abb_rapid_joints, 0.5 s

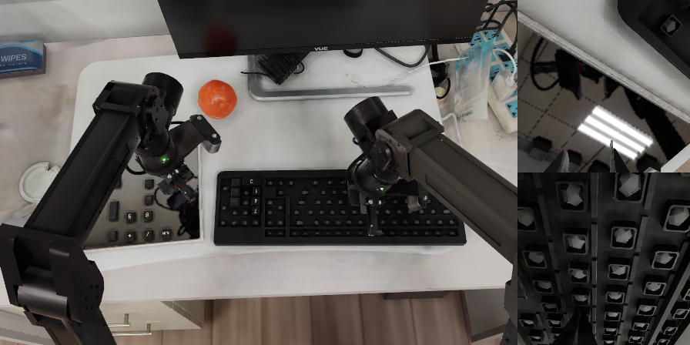R joints 28 106 82 -57 -11 120, 317 -91 25, 0 24 -97, -100 2 0, 0. L joints -12 107 94 -76 -1 37, 347 227 58, -5 2 -100, -76 -64 2, 29. Camera 5 7 867, 40 7 -91, 0 -100 -8
T_ROB_R: MoveAbsJ [27.7,106.3,82.3,-57.1,-11.2,119.9], vmax, fine, tool0;
T_ROB_R: g_MoveTo 0.0;
T_ROB_L: MoveAbsJ [-12.4,107.4,93.8,-75.7,-1.4,36.9], vmax, fine, tool0;
T_ROB_L: g_MoveTo 28.9;

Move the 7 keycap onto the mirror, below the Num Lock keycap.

T_ROB_R: MoveAbsJ [27.9,107.3,81.8,-56.1,-11.9,119.6], vmax, fine, tool0;
T_ROB_L: MoveAbsJ [-23.8,108.6,96.8,-78.5,-1.9,8.3], vmax, fine, tool0;
T_ROB_L: g_MoveTo 22.7;
